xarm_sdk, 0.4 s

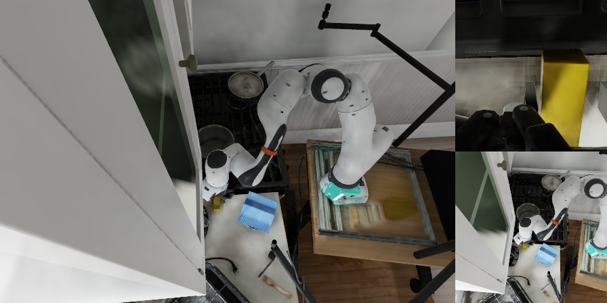R 549 152 18, 2 6 -100, -99 -14 -2, 49. Camera 464 556 1129, 5 -51 -86, -99 -10 0
arm.set_servo_cartesian([549.3, 151.6, 18.3, -178.7, 3.1, -81.7])
arm.set_gripper_position(472)

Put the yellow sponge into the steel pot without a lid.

arm.set_servo_cartesian([552.6, 155.8, 17.7, -177.5, 3.9, -81.6])
arm.set_gripper_position(461)
